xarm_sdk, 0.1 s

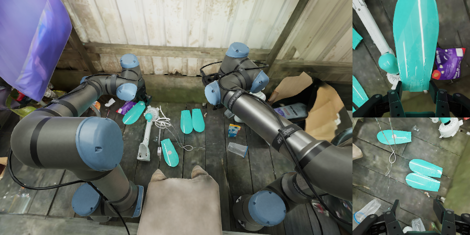R 462 -156 233, -8 19 -98, 92 38 0, 67. L 515 217 142, 0 1 -100, 43 90 1, 54. Camera -81 -9 983, 52 3 -86, 5 -100 -1
right.set_servo_cartesian([461.6, -155.6, 233.5, -180.0, -11.6, 112.5])
right.set_gripper_position(654)
left.set_servo_cartesian([514.6, 217.4, 141.7, 179.7, 0.0, 154.4])
left.set_gripper_position(529)

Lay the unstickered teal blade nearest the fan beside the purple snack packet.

right.set_servo_cartesian([467.8, -146.8, 220.5, -180.2, -11.1, 117.8])
right.set_gripper_position(652)
left.set_servo_cartesian([511.4, 226.6, 136.8, 179.6, 0.1, 152.8])
left.set_gripper_position(431)
